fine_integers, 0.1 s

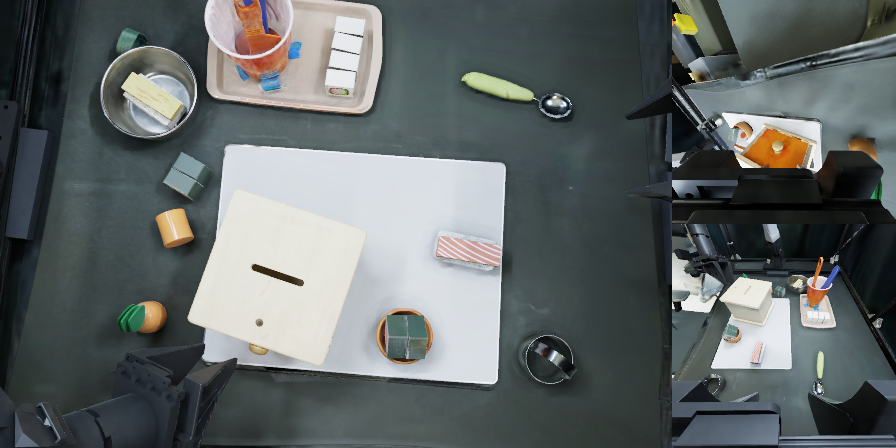R 39 -273 178, 0 76 -65, 100 1 0, 74. L -190 134 110, 15 -48 -87, 22 87 -44, 42. Camera -118 4 705, 13 2 -99, 7 -100 -1
3874,-27339,17802,-17028,-17108,-7847,7367,-19040,13402,11012,2720,28435,-7044,4239

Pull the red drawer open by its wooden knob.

3865,-27340,17806,-17025,-17108,-7845,7367,-19232,12538,11364,2753,28096,-7730,4398
